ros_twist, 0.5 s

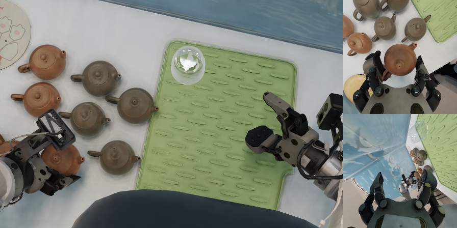R 399 -94 181, 50 83 -24, -47 3 -88, 98. L 245 256 94, 40 -30 -86, -60 -80 0, 85. Camera 179 18 1012, 22 5 -97, 22 -98 0

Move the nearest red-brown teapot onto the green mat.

right_twist: {linear: {x: -0.006, y: 0.000, z: -0.006}, angular: {x: -0.07, y: -0.10, z: 0.04}}
right_gripper: {position: 0.090}
left_twist: {linear: {x: 0.008, y: -0.017, z: 0.003}, angular: {x: 0.00, y: 0.00, z: -0.03}}
left_gripper: {position: 0.044}
